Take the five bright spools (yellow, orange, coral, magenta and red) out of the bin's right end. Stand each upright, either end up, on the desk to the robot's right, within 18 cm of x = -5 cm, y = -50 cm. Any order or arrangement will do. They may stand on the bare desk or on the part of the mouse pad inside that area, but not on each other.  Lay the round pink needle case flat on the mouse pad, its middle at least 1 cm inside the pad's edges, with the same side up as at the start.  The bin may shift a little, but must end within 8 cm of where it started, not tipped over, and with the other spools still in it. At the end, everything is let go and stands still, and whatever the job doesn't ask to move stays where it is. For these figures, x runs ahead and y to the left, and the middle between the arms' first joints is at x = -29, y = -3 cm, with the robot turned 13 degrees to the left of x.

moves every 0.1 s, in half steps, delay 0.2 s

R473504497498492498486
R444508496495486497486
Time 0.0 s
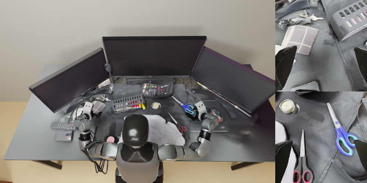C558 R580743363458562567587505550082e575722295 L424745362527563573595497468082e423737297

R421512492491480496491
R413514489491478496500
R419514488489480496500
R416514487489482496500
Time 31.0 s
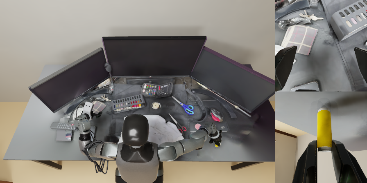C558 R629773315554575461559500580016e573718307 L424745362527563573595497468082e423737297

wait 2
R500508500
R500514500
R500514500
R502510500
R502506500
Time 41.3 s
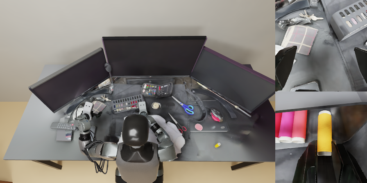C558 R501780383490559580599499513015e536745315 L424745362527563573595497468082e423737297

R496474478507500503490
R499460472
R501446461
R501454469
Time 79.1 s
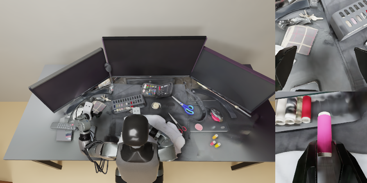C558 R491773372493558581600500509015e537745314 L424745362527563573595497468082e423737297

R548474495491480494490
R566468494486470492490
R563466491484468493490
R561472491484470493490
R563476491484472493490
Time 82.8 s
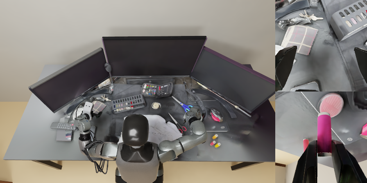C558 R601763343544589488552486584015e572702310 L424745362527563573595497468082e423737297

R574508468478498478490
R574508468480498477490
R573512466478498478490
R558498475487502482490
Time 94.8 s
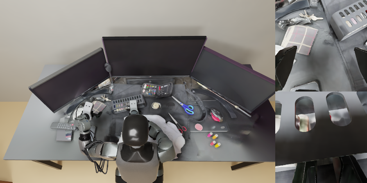C558 R484780390492557582600501509016e521735324 L424745362527563573595497468082e423737297

R503508495498500498485
R505502485
R505496473
R505490450
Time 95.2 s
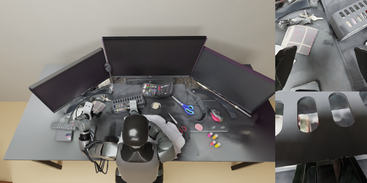C558 R484780389492557582600500510015e522736323 L424745362527563573595497468082e423737297

R501486439
R495480440
R491474453
R491476475505500503490
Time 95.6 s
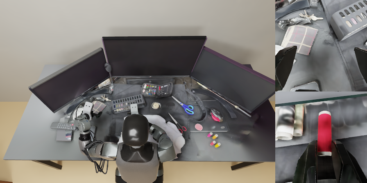C558 R487781379494560580600498509015e528740321 L424745362527563573595497468082e423737297

R497464470
R501450461
R496456468
R493472485501500506490
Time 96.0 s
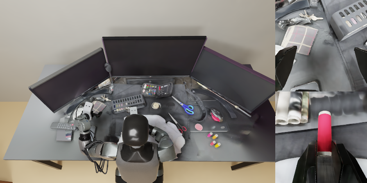C558 R487776373494559580599497510015e531742319 L424745362527563573595497468082e423737297

R496486499
R498490502
R501490504
R499490504e499506492
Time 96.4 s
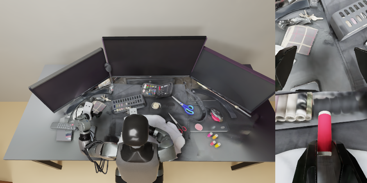C558 R486774370493559580599498511015e533743318 L424745362527563573595497468082e423737297

R501494504e499506492
R501494504
R501496504
hold
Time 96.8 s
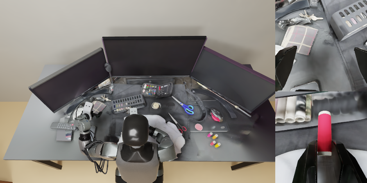C558 R487773371493559580600499509015e533743317 L424745362527563573595497468082e423737297

hold
hold
hold
hold
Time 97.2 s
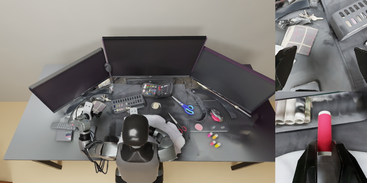C558 R487773371493559581600499509015e534743318 L424745362527563573595497468082e423737297

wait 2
R522488496495490497490
R546476494489480496490
R566470492483472495490
R563468489479468498490
R557472488481472497490
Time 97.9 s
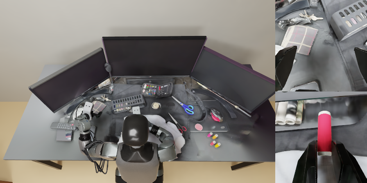C558 R495770372489562578598496517015e541741318 L424745362527563573595497468082e423737297

R561478487481474495490
R565482488481474495490
R572484491482476493490
R571486487482478493490
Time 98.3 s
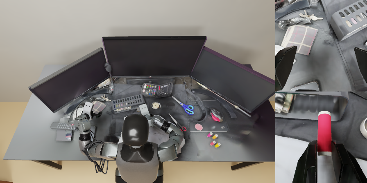C558 R507766370480570568594494533015e554733319 L424745362527563573595497468082e423737297

R572486485480480491490
R573488487482482489490
R574490484481486487490e532464484
R580492483481488485490e527466483
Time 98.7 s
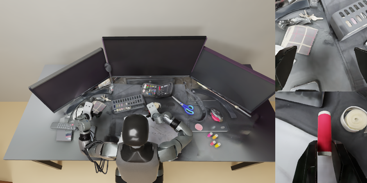C558 R519764367476578557588493547015e564724317 L424745362527563573595497468082e423737297

R583490485483492485490
R589490484482494481490
R586490480482494481490
R584490483482496481490
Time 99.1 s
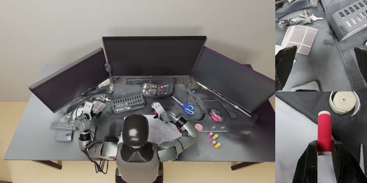C558 R531763363479587545583491555015e569717314 L424745362527563573595497468082e423737297

R586492478482496479490
R587492476480498479490
R587492476482500477490
R587492474482500477490
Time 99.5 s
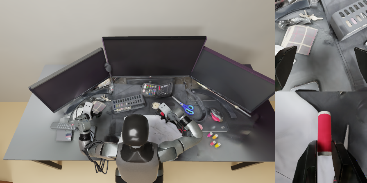C558 R543762359486592536579489560015e571711312 L424745362527563573595497468082e423737297

R588490472482500477490
R588488472482502477490
R584488470481502475490
R585486466479504475490
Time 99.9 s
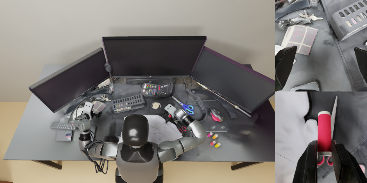C558 R558760354499597523575485564015e573704309 L424745362527563573595497468082e423737297

R585486466479504475490
R586488460477506474490
R587492456475506474490
R582492459479506475490
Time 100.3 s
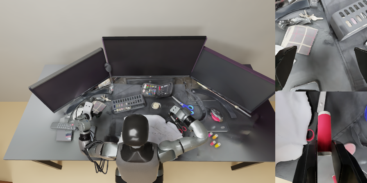C558 R569758348511599511572485568015e573699307 L424745362527563573595497468082e423737297

R581498455477504476490
R579502451475504476490
R573502456478504478490
R573506454476502478490
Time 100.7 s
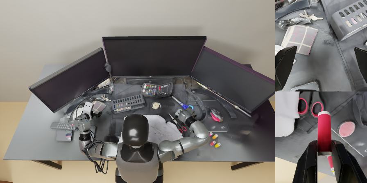C558 R581758340524597496569486571015e573698306 L424745362527563573595497468082e423737297

R577510452473500476490
R571510457478502480490
R573512452476502478490
R572516448474500478490
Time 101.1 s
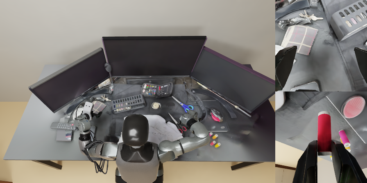C558 R591760333535592483566489574015e574698305 L424745362527563573595497468082e423737297

R568514451476500480490
R568518451476498480490
R567518453476498480490
R565518454476498480490
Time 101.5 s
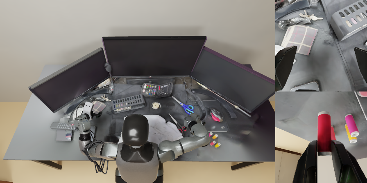C558 R600764326544585471563494578015e574701306 L424745362527563573595497468082e423737297

R551508466485502484490
R544508472489502486490
R540510474492502487490
R540512474490502488490
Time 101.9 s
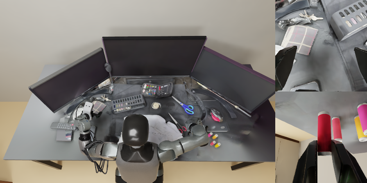C558 R606768320551578463560499580015e574704307 L424745362527563573595497468082e423737297

R536506477492504489490
R531500482494504489490
R526500485498504490490
R520504488499504492490
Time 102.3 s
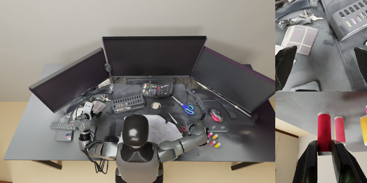C558 R609771318553574459559502581015e574707308 L424745362527563573595497468082e423737297

R518506489501506494490
R519508491501506494490
R519506491501506494490
R517500491501506494490
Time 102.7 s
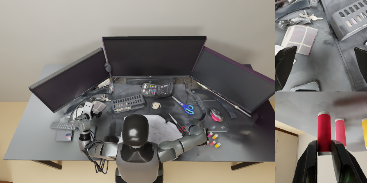C558 R609773318554573459559502581015e573709309 L424745362527563573595497468082e423737297

R518492489501506494490
R518490489501506496490
R518490489501506494490
R516490489501506494490
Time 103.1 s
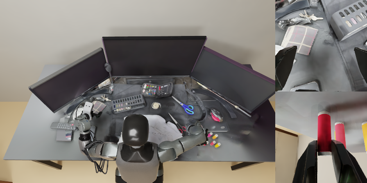C558 R609775318554573459558502581015e573710309 L424745362527563573595497468082e423737297

R515492491501504494490
R509496492
R507498495
R504498497
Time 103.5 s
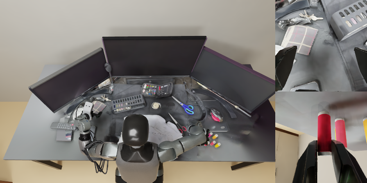C558 R611774317555573459560500580015e573709309 L424745362527563573595497468082e423737297

hold
hold
hold
R500506500
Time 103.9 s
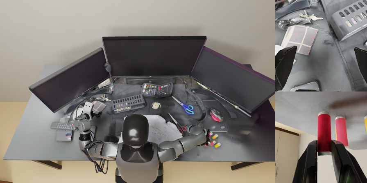C558 R612774316556572459560500580015e573710309 L424745362527563573595497468082e423737297

R500512500
R500514500
R497512505
R497510505
R497508505
R496506503500500502518
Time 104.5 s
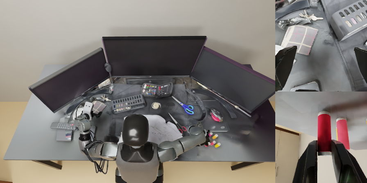C558 R612775316556572458561499580015e573711309 L424745362527563573595497468082e423737297

R496504503500500502518
R496504503500500502516
R496504503
R496502503
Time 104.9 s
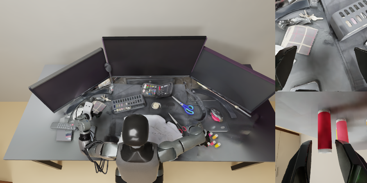C558 R612776316556572458561499579032e573711309 L424745362527563573595497468082e423737297

hold
hold
R479488518
R459478534
R448458540506498509500
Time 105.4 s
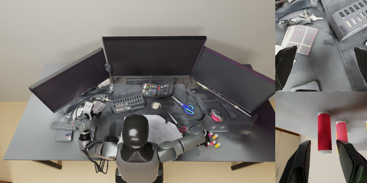C558 R611776317555573458561499579033e573710310 L424745362527563573595497468082e423737297

R451448533511498516500
R462434523517500525500
R467432520520498529500
R478456514514496522500
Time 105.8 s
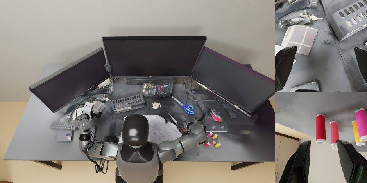C558 R603767324549579463561499579033e573704309 L424745362527563573595497468082e423737297

R483484509506494513500
R489500508501496506500
R495498505
R497498505
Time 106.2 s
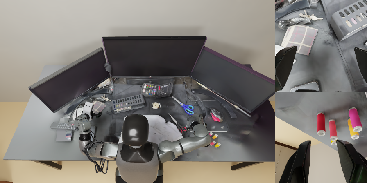C558 R601761325542585468560500580033e574698304 L424745362527563573595497468082e423737297

R497498507
R499498504
hold
hold
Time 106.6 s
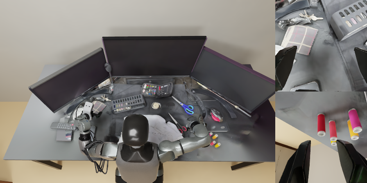C558 R601761325542585469560500580033e574698304 L424745362527563573595497468082e423737297

hold
hold
hold
hold
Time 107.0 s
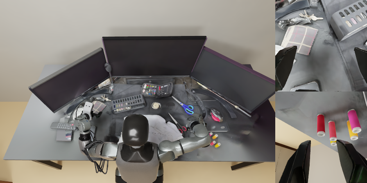C558 R601761325541586469560500580033e574698304 L424745362527563573595497468082e423737297

hold
hold
hold
hold
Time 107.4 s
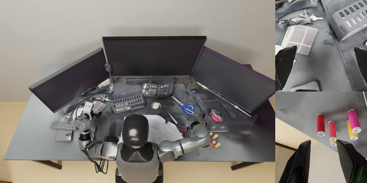C558 R601761325541586469560500580033e574698304 L424745362527563573595497468082e423737297

hold
hold
hold
hold
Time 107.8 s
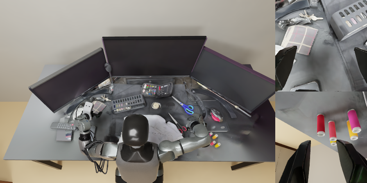C558 R601761325541586469560500580033e574698304 L424745362527563573595497468082e423737297

done
